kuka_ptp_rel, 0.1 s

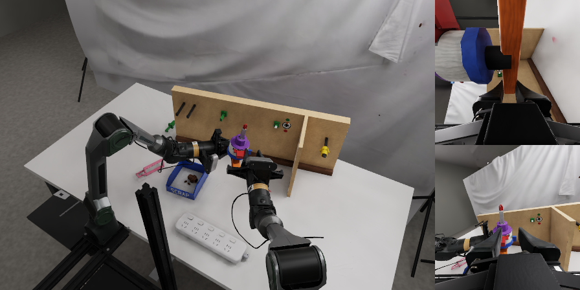R joints 23 82 -35 8 -43 5, 336 -49 288, 82 56 2, 56 -81 -19, 33. L joints -18 106 -46 30 -49 75, 424 66 184, 74 -65 -16, -9 13 -99, 22. Camera -314 -331 1018, 60 38 -70, 53 -85 0

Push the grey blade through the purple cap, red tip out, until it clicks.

R: PTP_REL {A1 -0.61, A2 -3.44, A3 0.36, A4 3.41, A5 4.46, A6 -7.66}
R: GRIP(45.1)
L: PTP_REL {A1 0.10, A2 -0.40, A3 -0.67, A4 2.24, A5 0.41, A6 -7.73}
L: GRIP(0.0)
